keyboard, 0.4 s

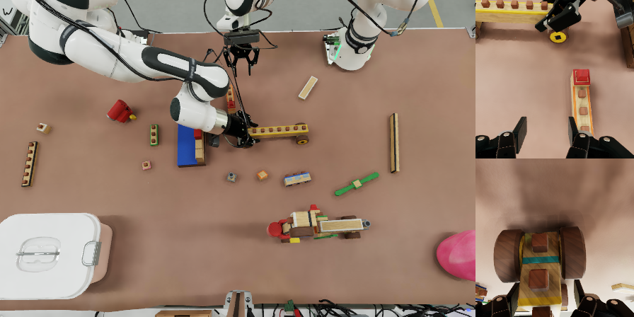R 56 881 435, 75 66 8, -7 -4 100, 65. L 3 816 674, 6 86 -50, -99 1 -11, 53. Camera 933, -2 94 35, 100 2 0

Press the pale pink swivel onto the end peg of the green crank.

L> x1
